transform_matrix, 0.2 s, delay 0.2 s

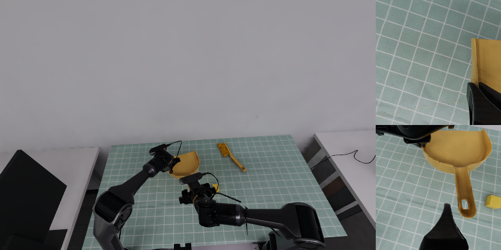R 214 4 226, 62 14 -77, 24 -97 2, 67. L 371 136 141, 32 7 -95, 33 -94 4, 3. Camera -91 26 972, 67 -1 -74, -5 -100 -3
right matrix: 0.745 0.239 0.623 0.214 0.194 -0.971 0.139 0.004 0.638 0.017 -0.770 0.226; gripper: 0.067
left matrix: 0.889 0.328 0.319 0.371 0.324 -0.944 0.069 0.136 0.324 0.042 -0.945 0.141; gripper: 0.003

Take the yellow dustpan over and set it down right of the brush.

right matrix: 0.746 0.254 0.616 0.254 0.202 -0.967 0.154 0.015 0.635 0.010 -0.773 0.174; gripper: 0.066
left gripper: 0.000
